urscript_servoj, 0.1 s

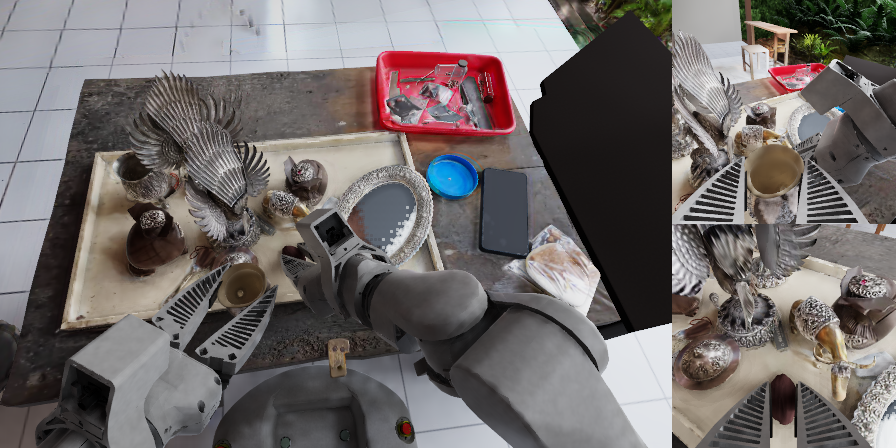R joints -51 -15 -33 -89 30 -67 1, 426 12 23, 56 38 -74, 56 -83 -1, 24. L joints 87 17 7 -136 -11 66 -18, 335 69 146, 76 -45 -47, -51 -86 0, 54. Base. Camera 183 1 568, 47 -10 -87, -11 -99 5
servoj([-0.8981, -0.2645, -0.5766, -1.5554, 0.5280, -1.1614, 0.0138]) # right
rq_move(205) # right
servoj([1.5134, 0.2996, 0.1147, -2.3656, -0.1992, 1.1600, -0.3055]) # left
rq_move(140) # left
set_base([0.000, 0.000, 0.0000])

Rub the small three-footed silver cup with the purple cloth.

servoj([-0.8979, -0.2642, -0.5735, -1.5634, 0.5293, -1.1706, 0.0125]) # right
rq_move(217) # right
rq_move(179) # left
